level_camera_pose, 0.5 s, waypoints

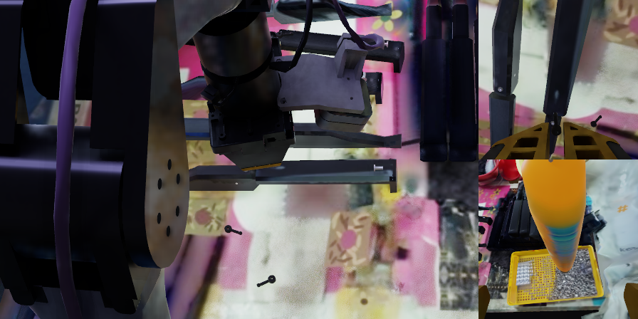R 254 402 271, 10 56 82, 99 1 -12, 93. L -98 650 468, -1 100 4, 6 4 -100, 5. Camera 714, -15 81 57, 98 18 0
R564601318510556582599501488093 L476663367499600504506504400005

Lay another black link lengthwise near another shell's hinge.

L471661375499600500496500400002
